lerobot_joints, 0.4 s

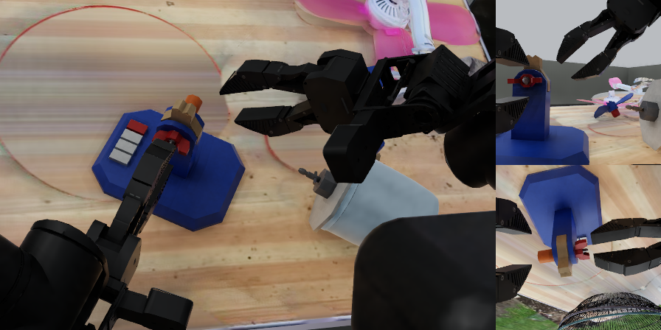R joints -27 -40 34 -109 33 -11 60, 499 -25 141, 40 62 -68, 47 50 73, 41. L joints 83 146 26 -127 33 42 81, 436 76 110, 87 -50 -1, -2 -3 -100, 41. Camera 4 201 850, 48 -26 -84, -16 -96 21
{"right_j1.pos": -27.3, "right_j2.pos": -40.1, "right_j3.pos": 33.8, "right_j4.pos": -108.5, "right_j5.pos": 32.9, "right_j6.pos": -10.9, "right_j7.pos": 60.0, "right_grip.pos": 38, "left_j1.pos": 82.9, "left_j2.pos": 146.1, "left_j3.pos": 26.1, "left_j4.pos": -126.8, "left_j5.pos": 33.1, "left_j6.pos": 41.7, "left_j7.pos": 81.3, "left_grip.pos": 38}

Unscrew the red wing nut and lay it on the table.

{"right_j1.pos": -34.7, "right_j2.pos": -36.5, "right_j3.pos": 39.6, "right_j4.pos": -102.7, "right_j5.pos": 35.9, "right_j6.pos": -17.0, "right_j7.pos": 61.6, "right_grip.pos": 37, "left_j1.pos": 84.4, "left_j2.pos": 143.6, "left_j3.pos": 28.1, "left_j4.pos": -127.5, "left_j5.pos": 30.2, "left_j6.pos": 43.3, "left_j7.pos": 79.0, "left_grip.pos": 37}
